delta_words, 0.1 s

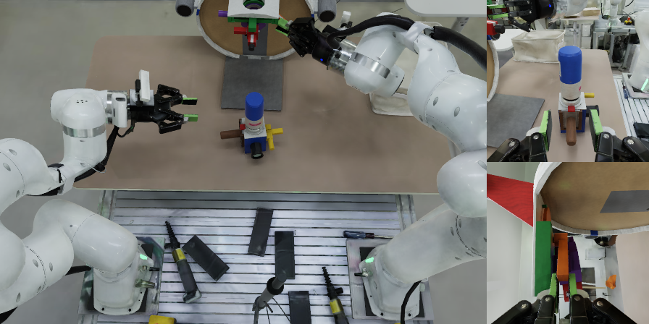R 95 854 801, -81 0 59, -1 100 -1, 12. L -146 937 589, 96 23 12, 12 0 -99, 47. Camera 1165, -1 91 42, 100 1 0

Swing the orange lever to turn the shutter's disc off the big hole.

R left 2 near 3 tipaway 0 close 12 L right 0 close 1
